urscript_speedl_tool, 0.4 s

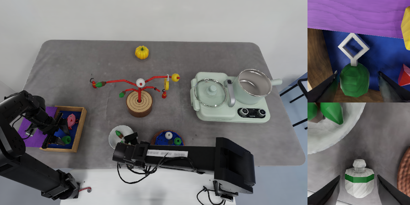R -29 747 125, -7 98 20, 93 -1 36, 46. L -365 742 199, 29 92 -25, 3 25 97, 46. Camera 770, 4 89 46, 100 -4 0

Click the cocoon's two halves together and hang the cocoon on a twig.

speedl(in_tool([0.001, 0.000, 0.000, 0.00, 0.01, 0.00]), a=5) # right
rq_move(255) # right
speedl(in_tool([0.000, 0.000, -0.001, 0.00, 0.00, 0.00]), a=5) # left
rq_move(253) # left
